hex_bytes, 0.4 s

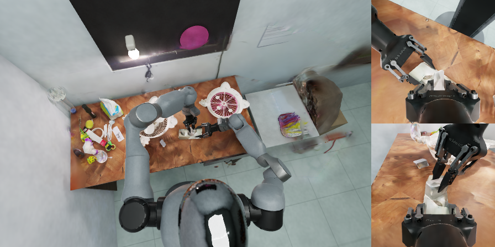R 50 1213 404, -82 57 -4, -5 0 100, 54. L 22 1177 404, 10 92 -37, -80 -14 -58, 24. Camera 1239, -1 93 36, 100 2 0

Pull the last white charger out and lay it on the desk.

800800800803806806DE085A8237248038057ECFFF
